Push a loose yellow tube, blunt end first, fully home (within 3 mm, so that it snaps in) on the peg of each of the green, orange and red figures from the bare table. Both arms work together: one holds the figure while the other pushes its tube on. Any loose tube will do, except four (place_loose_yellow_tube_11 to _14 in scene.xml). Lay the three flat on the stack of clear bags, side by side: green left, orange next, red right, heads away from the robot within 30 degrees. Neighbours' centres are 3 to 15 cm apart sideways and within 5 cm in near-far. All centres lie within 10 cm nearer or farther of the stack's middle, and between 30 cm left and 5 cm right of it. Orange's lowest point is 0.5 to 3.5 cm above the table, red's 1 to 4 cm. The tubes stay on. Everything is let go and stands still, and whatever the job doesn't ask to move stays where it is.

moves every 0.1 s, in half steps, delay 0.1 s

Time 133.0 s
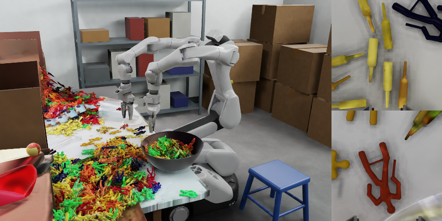C520 R434694744500600501422499562050e476585797 L478694692494600502527500596023e529557650

R490490490
R497496495
hold
hold
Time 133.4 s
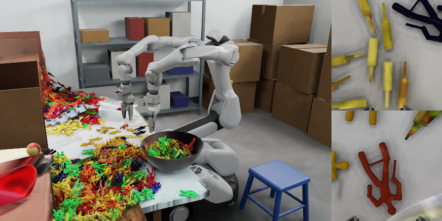C520 R434694743499600501422499563050e476583796 L478694692494600502527500596023e529557650

hold
R491514487500502500500 L484514503500502500494
R486528478 L471524506500502500494
R489536476500502500500 L471528506
R496530478e502504467 L479526506500504498500
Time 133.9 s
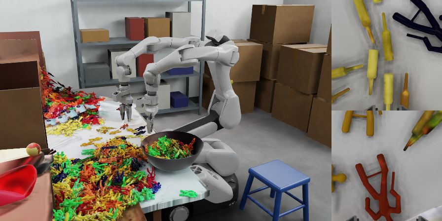C520 R431696741499600501423499564050e476585793 L474697693494600502528499596017e527559653

R498520488e502492477 L488516502
R495510487 L494516501
R496512493 L496518499
R502518500 L498518498
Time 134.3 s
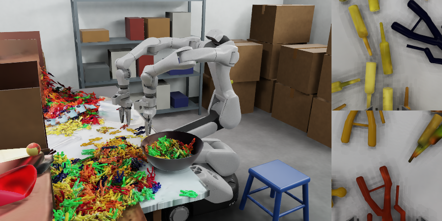C520 R431700738499600500423499564050e477585789 L472701694495600503529499596017e524562656

R503518504 L500514498
R503518504e500494492 L498512498
R501518504e500492492 L498514498
R496506493 L497514496
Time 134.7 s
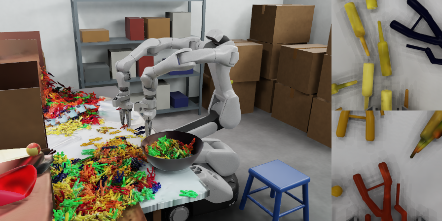C520 R431704739499600501423499564050e477586788 L472703694495600503529499596017e524564656

R499506494 L497512496
R502506500 L497508496
R502506502 L499506496
R503506504 L499504496
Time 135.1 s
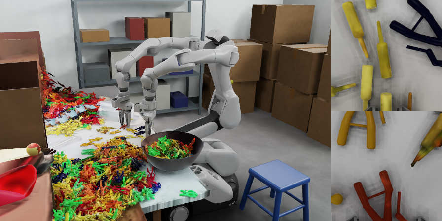C520 R430704738498600500423499564050e477586787 L472704694495600503529499596017e523565657

R503506504 L499502496
R503504505 L499502496
R503504505 L499502496
R501504504 L499502496
hold
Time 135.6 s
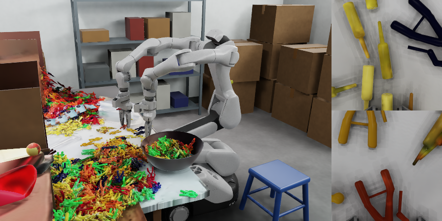C520 R431704738499600500423499564050e477586787 L471705694495600503529499596017e523565657

hold
hold
hold
R502500500500502500494 L500500500500500500494
R502500500500502500494 L500500500500500500494
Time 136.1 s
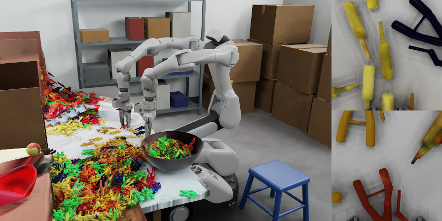C520 R431705738499600501423498564049e477586787 L471705694495600502529499596015e523565657

R502500498500500500488 L500500500500500500492
R502500498500500500488 L500500500500500500494
R502500498500500500488 L500500500500500500495
R500498500500500500488 L500500500500500500495
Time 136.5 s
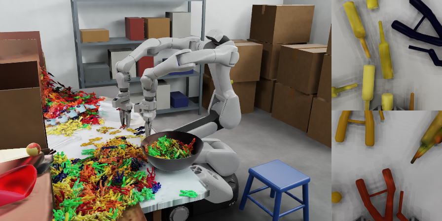C520 R431705738499600501423498564038e477586787 L471705694495600502529499596007e523566657

R500498498500500500494 L500500500500500500495
R500500498500500500494 L500500500500500500504
R502484500500498500494 L500492500
R502470500500498500504 L500486500
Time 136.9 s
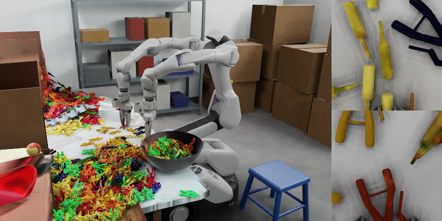C520 R431705738499600501423498564038e477585788 L471705694495600502529499596007e523565656

R502466500497486507500 L500480502
R506470501494474513500 L501478504
R506472501493468516500 L500476510504504499500
R504474501493466516500 L501474514508508498500
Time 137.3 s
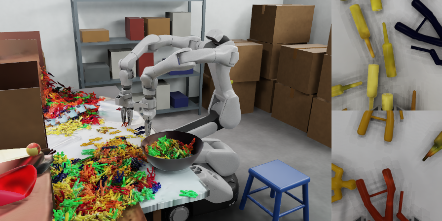C520 R433700738494600499416495553038e476580795 L471702693495600502530499596007e524564656

R507476503493464518500 L499474516510510498500
R511476502493466516500 L499472516512512498500
R509476502493466516500 L499472516512512498500
R510476500493466516500 L499472516512512498500
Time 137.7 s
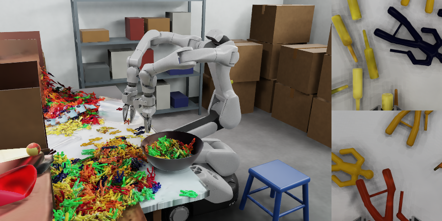C520 R435696738483598492406487531038e478573807 L471697697497599510537492593007e525562655

R512476500493466516500 L497472517512512498500
R512476500493466516500 L499474516512512498500
R514478499495464515500 L502474518513512495500
R516478497495466517500 L503476518513512495500
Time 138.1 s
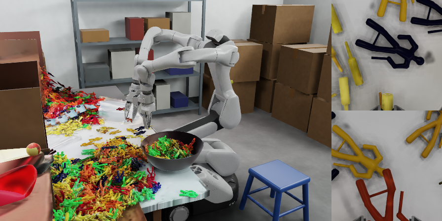C520 R437693739476595483403476507038e481569817 L471692700500598519545483588007e526561654

R515480495495466517500 L502478520512512498500e498482513
R515480495495466517500 L502480522512512498500e497478517
R515482495498468519500e521500543 L489474527513514502500
R517482493498468521500e520502539 L491478528512514500500
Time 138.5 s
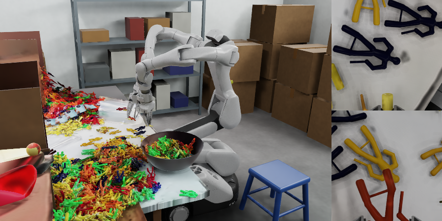C520 R440690738469591474408464483038e485567826 L472688704504596527552475582007e526559655

R520490498500468520500 L496482531512512500500
R520488496500468520500 L496486533514512499500
R516486491500470522500 L496488533514512499500
R518486490498470523500 L494490534512512500500e493494518
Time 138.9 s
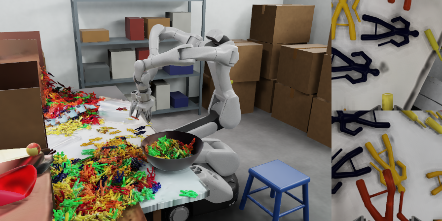C520 R444688737463586466421451463038e488566832 L471685709508593535559468574007e525558656

R521490492501470524500 L492494534510510500500e491496524
R520490490501470524500 L482492534509508502500
R517494493503472524500e506500509 L480496531504504501500
R515494493502476520500e506504509 L483502526
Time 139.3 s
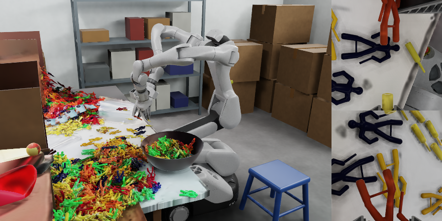C520 R448686735457579457440439448038e490564834 L469684715510591540563463569007e523559660

R514500499503482516500 L488504523
R512500500502486512500 L491502518
R508500500502488510500 L493502516
R506500501502490508500 L493500514
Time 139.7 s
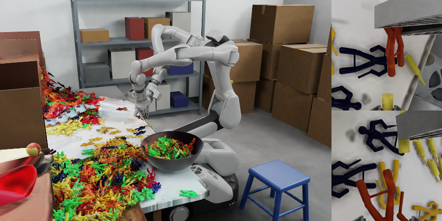C520 R451686734454575453454434440038e490564834 L466685718510591540563463568007e521560665

R504496499502490510500e504506509 L494500513
R502496500502490510500e506508511 L494500513
R507504507501492506500 L494500513
R505504505501494504500 L496500511
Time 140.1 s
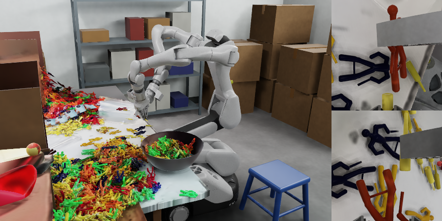C520 R452685733453573450462432437038e490564835 L464685720510591540563463568007e520561667

L499500506
L501498504
L503498504
L503498504
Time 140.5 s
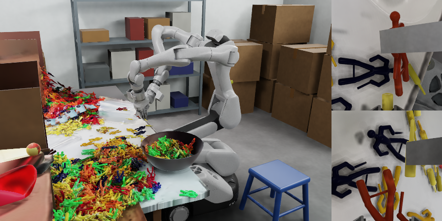C520 R452685734453572449464432436038e491564835 L464685720510591540563463568007e520562669

L501498504
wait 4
L501500504498504498500
L500500508495506495500
L497502507495506495500
L494502509495504497500
L493502507
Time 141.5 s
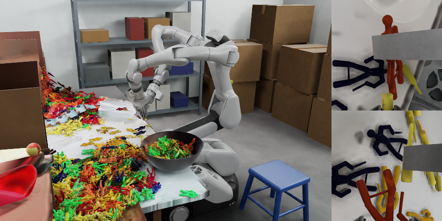C520 R452685734453572449465432436038e491564835 L464685722514591538564462567007e518562675

L493502507
L495502505
L493500507
L493500507
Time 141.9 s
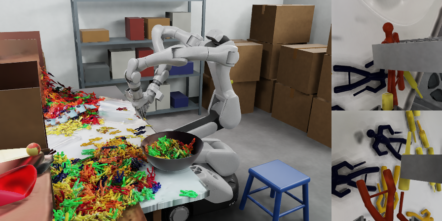C520 R452685733453572449465432436038e491564835 L462685723514592537564463567007e517564679

L493500507
L493500507
L494502509
L494502509
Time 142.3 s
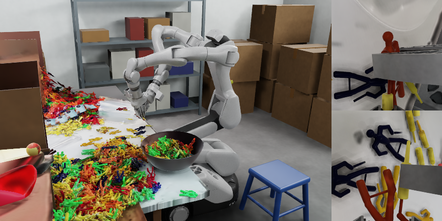C520 R452685733453572449465432436038e491564835 L461685724514592537564463567007e517565683

L493502507
L493500507
L492500510
L493500507
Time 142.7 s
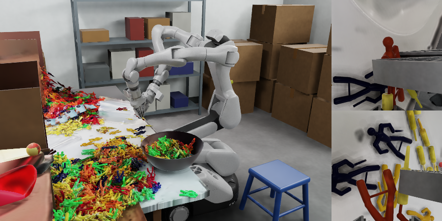C520 R452685734453572449465432436038e491564835 L459685725515592537564463567007e517566686

R503500495 L500500500
R505498495 L500500500
R503498495
R501498496 L496498503
